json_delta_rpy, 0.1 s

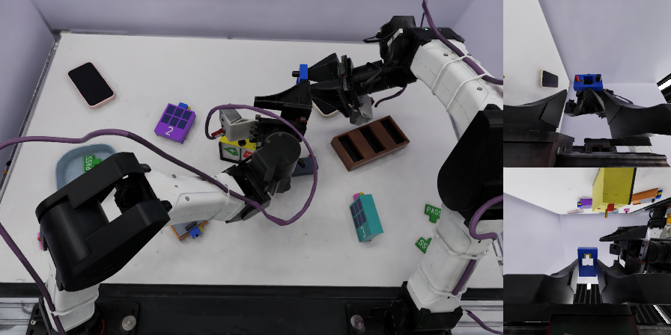R 434 -119 196, 6 85 -52, -100 7 0, 38. L 398 -98 191, 100 -8 -1, 1 -3 100, 78. Camera -2 8 698, 44 -3 -90, 0 -100 3

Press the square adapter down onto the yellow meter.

{"right": {"position": {"x": -0.1, "y": -0.4, "z": -1.1}, "rotation": {"roll": -0.1, "pitch": -0.1, "yaw": -0.3}, "grip": 0.00}, "left": {"position": {"x": -11.6, "y": 20.2, "z": -3.6}, "rotation": {"roll": 7.0, "pitch": 1.7, "yaw": -0.4}, "grip": 0.81}}
